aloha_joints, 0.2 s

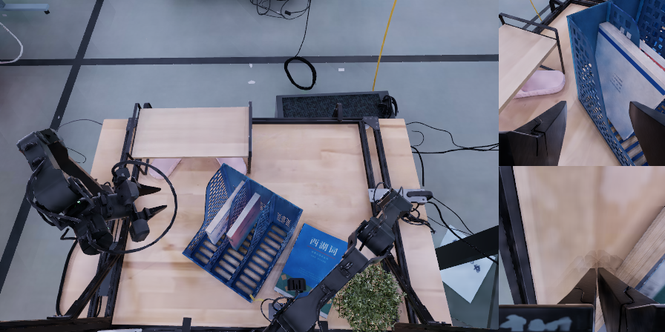R joints 44 139 113 -71 -4 43, -313 -150 19, 3 -12 -99, 100 1 3, 0. L joints -46 70 80 -82 -51 -65, -67 217 323, 38 -72 -59, -89 -46 -2, 43. Camera -310 -36 1041, 42 4 -91, 2 -100 -3
[-0.810, 1.213, 1.395, -1.428, -0.895, -1.134, 0.54, 0.765, 2.431, 1.979, -1.233, -0.071, 0.755, 0.00]

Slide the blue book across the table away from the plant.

[-0.810, 1.213, 1.395, -1.428, -0.895, -1.134, 0.55, 0.753, 2.390, 1.895, -1.214, -0.073, 0.785, 0.00]
